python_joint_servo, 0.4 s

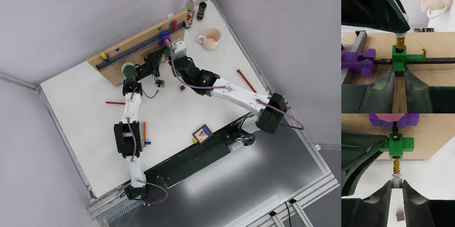R joints 30 99 76 -12 25 15, 451 -124 187, 87 0 -49, 0 -100 0, 17. L joints -26 142 105 38 65 89, 517 -96 180, 0 -100 0, 1 0 -100, 14. Camera 166 55 958, 10 -6 -99, -49 -87 1
right.servo_j([0.515, 1.719, 1.334, -0.203, 0.431, 0.269])
right.gripper.move(0.017)
left.servo_j([-0.453, 2.477, 1.837, 0.657, 1.130, 1.561])
left.gripper.move(0.014)

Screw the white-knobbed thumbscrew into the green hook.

right.servo_j([0.513, 1.725, 1.346, -0.203, 0.431, 0.262])
right.gripper.move(0.000)
left.gripper.move(0.000)
